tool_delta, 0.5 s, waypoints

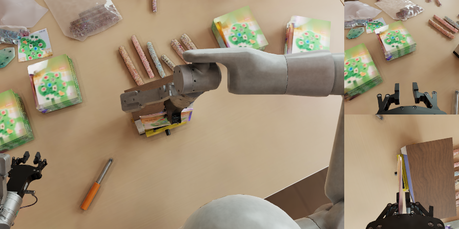R -13 887 266, -26 97 -1, -22 -5 97, 7. L -388 932 151, 5 56 83, 100 1 -6, 24. Camera 1126, 0 96 28, 100 0 0

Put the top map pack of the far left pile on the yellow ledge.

R497503507493501483493 L500500500500500500501
